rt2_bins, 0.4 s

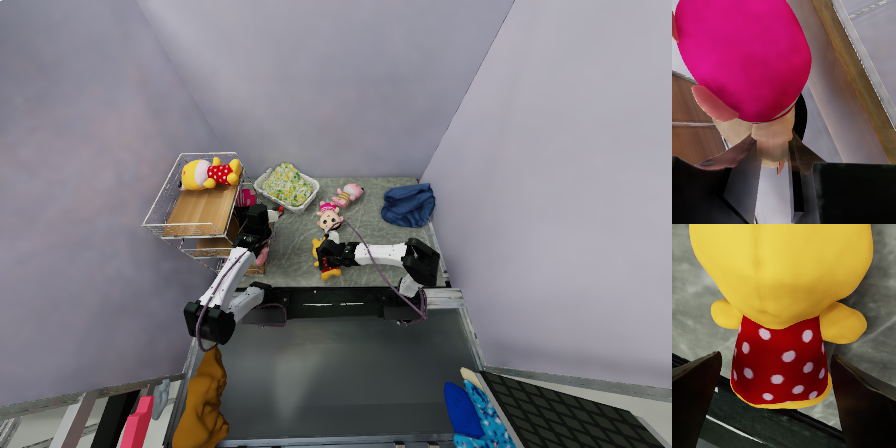R 158 22 68, 40 32 -86, 30 -93 -21, 86. L 293 389 308, 76 59 -27, -40 9 -91, 20. Camera -174 10 971, 52 -2 -86, -2 -100 1

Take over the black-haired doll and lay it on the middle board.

0 127 128 124 128 128 128 0 128 128 128 128 128 128 255
